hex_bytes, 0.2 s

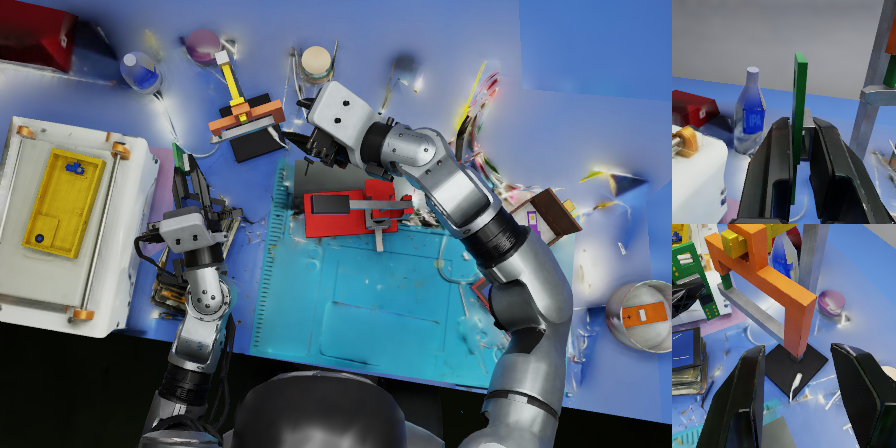R -41 677 219, -81 44 39, 44 1 90, 35. L -185 723 177, -19 -9 98, 98 -2 19, 9. Camera 873, 1 99 14, 100 -1 0

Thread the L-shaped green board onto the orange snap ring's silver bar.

7FC7FC80380080080090B7E681880E82A7F781DFFF
